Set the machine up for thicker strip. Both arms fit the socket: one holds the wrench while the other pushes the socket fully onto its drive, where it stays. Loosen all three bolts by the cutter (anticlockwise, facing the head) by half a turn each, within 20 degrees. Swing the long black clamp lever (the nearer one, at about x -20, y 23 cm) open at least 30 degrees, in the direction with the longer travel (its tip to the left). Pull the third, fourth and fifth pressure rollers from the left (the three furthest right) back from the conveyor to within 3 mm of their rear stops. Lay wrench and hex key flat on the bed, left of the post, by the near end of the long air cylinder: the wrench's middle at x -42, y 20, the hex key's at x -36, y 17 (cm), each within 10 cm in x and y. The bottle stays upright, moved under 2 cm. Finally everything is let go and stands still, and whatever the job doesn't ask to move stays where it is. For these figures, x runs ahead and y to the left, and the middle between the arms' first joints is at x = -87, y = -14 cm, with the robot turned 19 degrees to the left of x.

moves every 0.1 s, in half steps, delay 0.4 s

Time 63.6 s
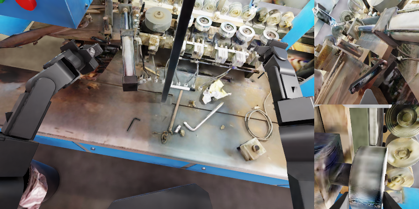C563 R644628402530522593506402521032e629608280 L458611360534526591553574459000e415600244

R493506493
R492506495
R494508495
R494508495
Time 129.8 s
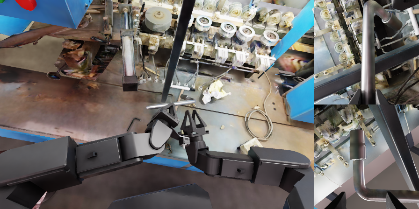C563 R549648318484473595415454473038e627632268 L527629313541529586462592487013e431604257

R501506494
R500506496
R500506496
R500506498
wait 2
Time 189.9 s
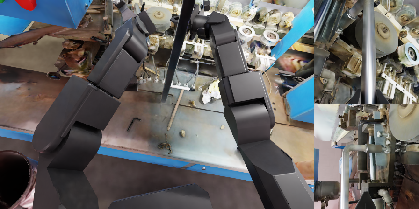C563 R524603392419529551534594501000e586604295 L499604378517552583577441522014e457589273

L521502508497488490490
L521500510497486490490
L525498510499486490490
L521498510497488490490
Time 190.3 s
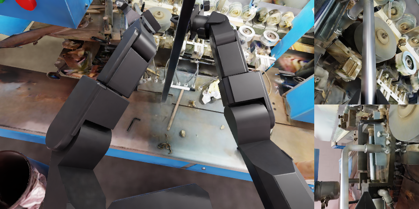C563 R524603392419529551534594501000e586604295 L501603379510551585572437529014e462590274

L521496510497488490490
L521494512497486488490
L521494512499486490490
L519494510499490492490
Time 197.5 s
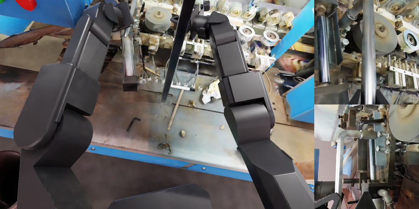C563 R524603392419529551534594501000e586604295 L488602385540554574585449491014e455577272

hold
L504502500
L504504500
L504508500
L504512498
L506514499
L506516497
L506516497
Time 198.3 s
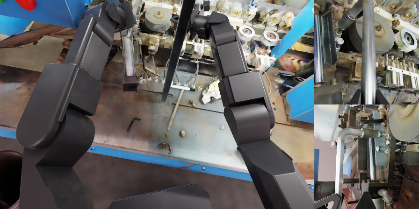C563 R524603392419529551534594501000e586604295 L490602385540553574585449490014e456577273

L504514496
L502512498
L498510498
L498512498
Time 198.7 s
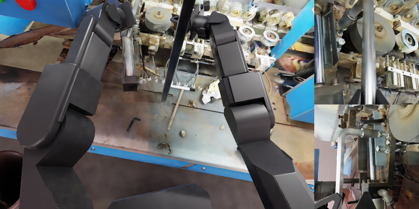C563 R524603392419529551534594501000e586604295 L489602385540553575585449491014e456578273

L498512498
L498512498
L498512498
L500510498
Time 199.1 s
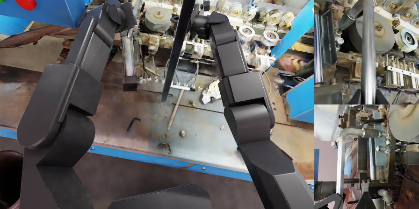C563 R524603392419529551534594501000e586604295 L490602385540553575585449490014e456578273

L500504498
hold
hold
hold
hold
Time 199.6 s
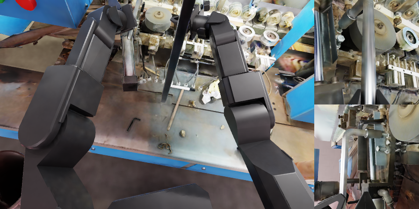C563 R524603392419529551534594501000e586604295 L490604385541553574585448491014e456579273

hold
L500504500500498500490
L502506500500496498490
L506508501500490496490
L510508499500486496490
L508504499500490498490
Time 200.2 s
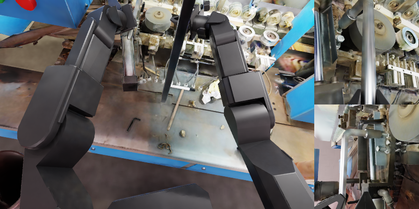C563 R524603392419529551534594501000e586604295 L490604385540553574585448491014e456579273

L506500501500492496490
L508498501501488494490
L514500501501486494490
L512502501500490496490
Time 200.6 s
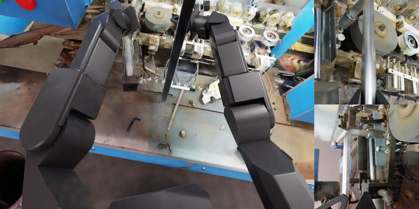C563 R524603392419529551534594501000e586604295 L492605385536552577585447497014e456581273

L512502501500490496490
L516502503498486496490
L520504502498486496490
L518506502498490496490
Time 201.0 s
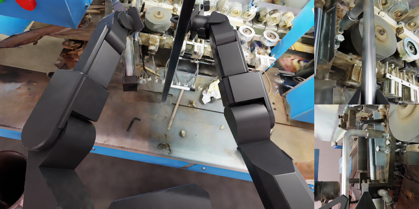C563 R524603392419529551534594501000e586604295 L493605385532550580583445502014e456582273

L516506501498492496490
L520504504498488496490
L520506504498490496490
L516506501498492496490
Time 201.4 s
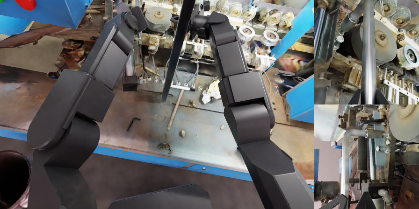C563 R524603392419529551534594501000e586604295 L495604385525549583581443509014e458583273

L512506501498494496490
L514506501
L508506501
L508506501
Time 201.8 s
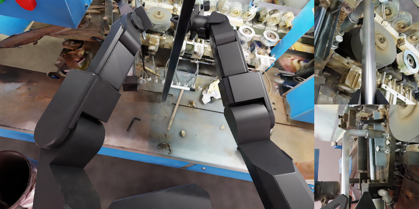C563 R524603392419529551534594501000e586604295 L497604386521549585579441515014e460583274

L508506501
L508506501
L508506501
L508506501
L508504501
L508502499
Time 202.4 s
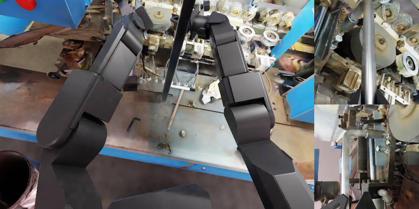C563 R524603392419529551534594501000e586604295 L497604386519548585578440516014e461584274

L504500498
L504500498
L504500498
L504500498
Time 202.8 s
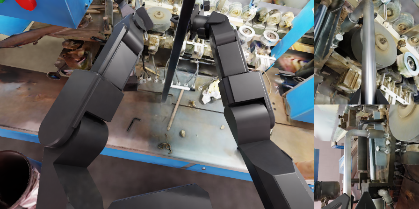C563 R524603392419529551534594501000e586604295 L498605386519549585578440517014e461584275

L504500498
L504498498
L504500498
L504498500
L504498500500498500490
L502496502500496498490
L508496503500490496490
L508496505503484494490
L511494507503482492490
L509494507503484492490
L509494507501484492490
L505496507501490494490
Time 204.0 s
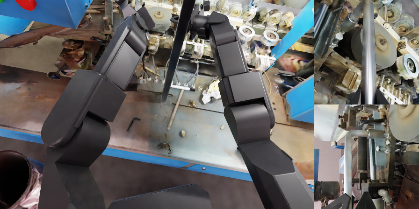C563 R524603392419529551534594501000e586604295 L499605386516548586576439520014e463584275

L503494506501488494490
L505494509501484494490
L509494509501482494490
L501494506500490496490
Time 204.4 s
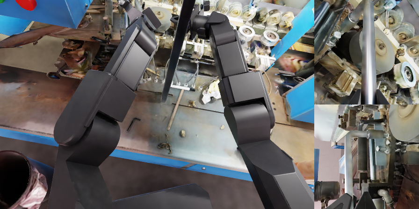C563 R524603392419529551534594501000e586604295 L502605387509546588571435527014e468585276

L501492508501490494490
L503492510501486494490
L505492509500486496490
L501492506500490496490
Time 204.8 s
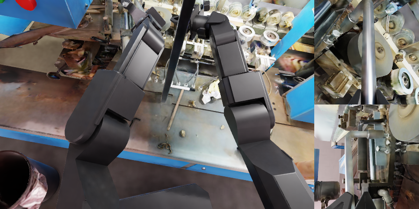C563 R524603392419529551534594501000e586604295 L504605388503545589567433532014e473585277

L497490506500492496490
L498492504
L496492504
L494492501
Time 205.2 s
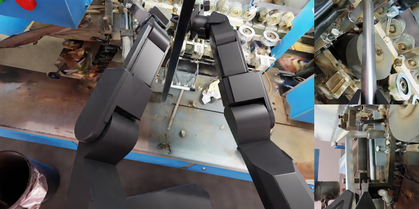C563 R524603392419529551534594501000e586604295 L505605389498545589562431536014e477584277

L494492501
L494492501e502484500
L494492501
L494494501
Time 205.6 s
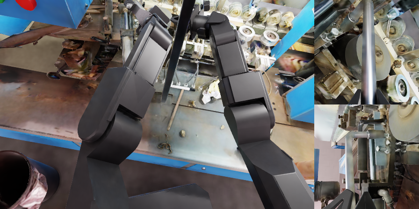C563 R524603392419529551534594501000e586604295 L506604389497545589560430538014e479583277

L494496501
L494494501
L492494501
L488494501500502502490
L484492501
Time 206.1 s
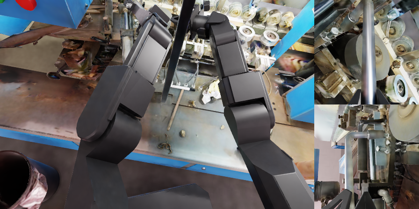C563 R524603392419529551534594501000e586604295 L506604389497546589559429539014e479582277

L482492500502504502490
L484488501
L486484501
L488488501
L488482501
L488476501
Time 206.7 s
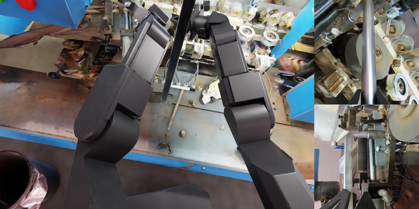C563 R524603392419529551534594501000e586604295 L505603389499546589560429538014e478581277

L488474501
L488472501
L488474501
L488476501
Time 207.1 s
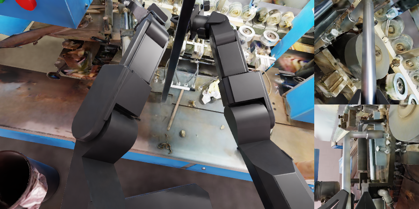C563 R524603392419529551534594501000e586604295 L505603389499547588560430538014e477581277

L484482503
L482492502
L480498502
L480498502
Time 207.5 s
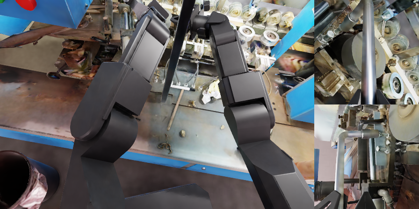C563 R524603392419529551534594501000e586604295 L505599389500546589561429537014e477579277

L480498502
L480498502
L482498502
L488498501
L496498500
hold
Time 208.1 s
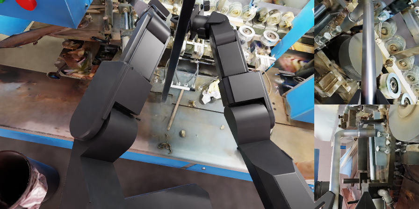C563 R524603392419529551534594501000e586604295 L505598389500546589561429536014e477579277

hold
hold
hold
hold
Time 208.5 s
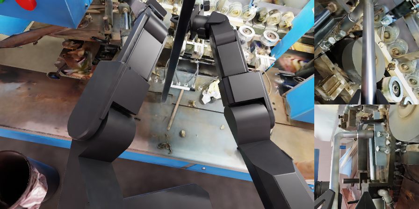C563 R524603392419529551534594501000e586604295 L503598389499546589561430537014e475579277

L495500493499512506490
L489502487499522512490
L479504484501526516490
L480516482497526516490
L490520481497528516490
L496514482497528516490
L493512483497528516490
L487508487495524514490
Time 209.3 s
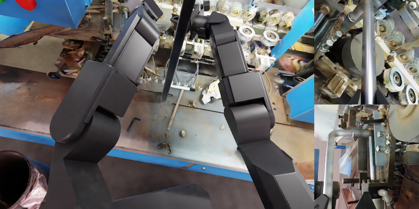C563 R524603392419529551534594501000e586604295 L501596387509546588571435527014e467579276

L481500490495522512490
L480494494497522512490
L478496494497520512490
L474504498495516510490
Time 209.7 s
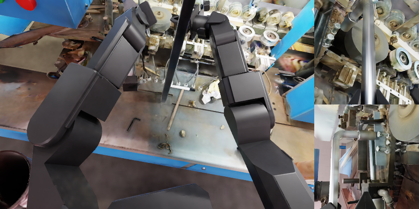C563 R524603392419529551534594501000e586604295 L500599383522551583582444513014e459578274

L474516502495506506490
L471524507
L479528506
L486534505
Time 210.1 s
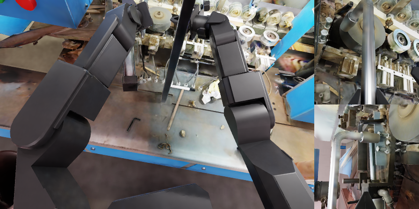C563 R524603392419529551534594501000e586604295 L500598380533555577587452497014e455576272

L486536503
L486534503
L486530503
L488530503
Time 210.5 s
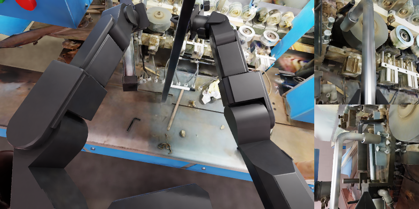C563 R524603392419529551534594501000e586604295 L498600380533556576588454495014e454575272

L490526501
L492520501
L492514501
L494512501
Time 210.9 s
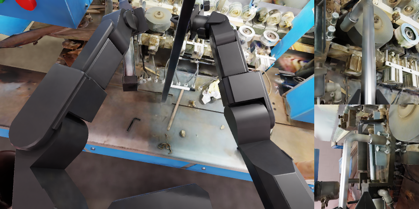C563 R524603392419529551534594501000e586604295 L497603381533556576588453496014e454577272

L494512501
L494512501
L494510501
L494506501
L496502502
L496500502
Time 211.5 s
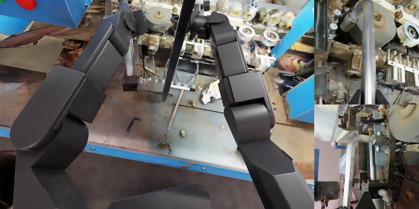C563 R524603392419529551534594501000e586604295 L497605381532556576588453497014e454578272

hold
hold
hold
hold
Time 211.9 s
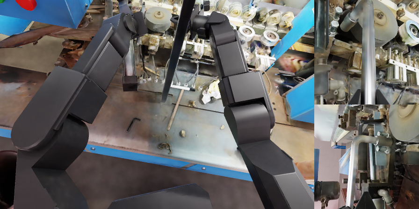C563 R524603392419529551534594501000e586604295 L497606380532557576588453497014e454579272

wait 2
L498502500
L494504501502502498490
L490506501
L486508501502498498490
L488504501
L492502499
L498498500
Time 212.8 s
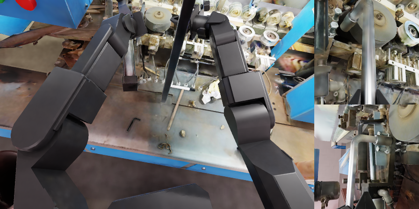C563 R524603392419529551534594501000e586604295 L496606381533556576588452496014e453580272

L498498500
L496498500
L492498501
L492498501
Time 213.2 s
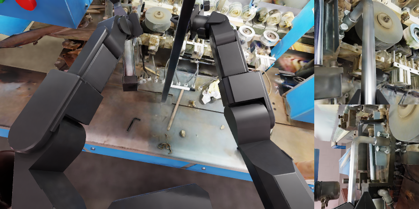C563 R524603392419529551534594501000e586604295 L493608381532555577588452497014e452581271

L494498499
L500496500
hold
hold
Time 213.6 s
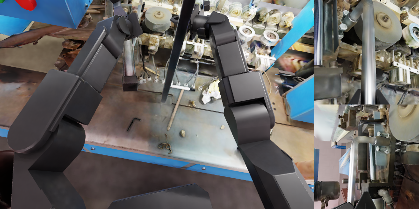C563 R524603392419529551534594501000e586604295 L492608381533555577588452497014e451581271

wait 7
L500500500
L500504500
L500506500
L500510500
L498510500
L496512500
L494512499
L492512499
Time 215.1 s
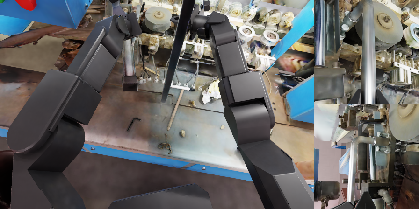C563 R524603392419529551534594501000e586604295 L492607381533555577588452497014e451580271

L492512499
L492514499
L494512499
L494514499
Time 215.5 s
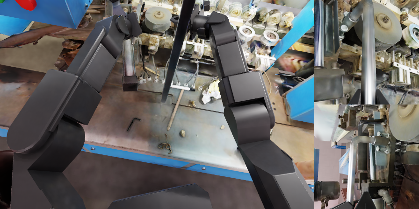C563 R524603392419529551534594501000e586604295 L492607381533554577588452496014e451581271

L496512500
L496510500
L496510498
L496510500
L498506500
